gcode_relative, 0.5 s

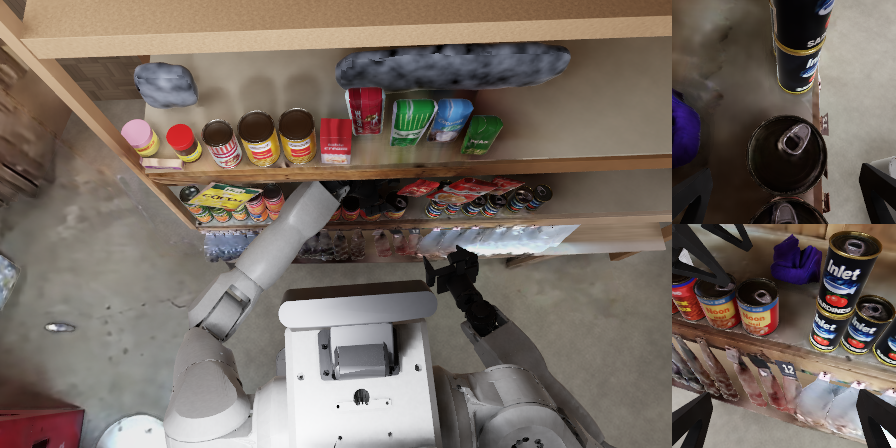R 352 -260 155, 86 21 -47, 24 -97 0, 89. L 541 -143 123, 2 -73 -69, -100 -2 0, 89. Camera 74 31 1346, 30 -2 -95, -6 -100 0

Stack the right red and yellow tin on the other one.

T2 G91 G1 X0.7 Y8.0 Z-4.2 A0.2 B0.0 C0.3 S90.0
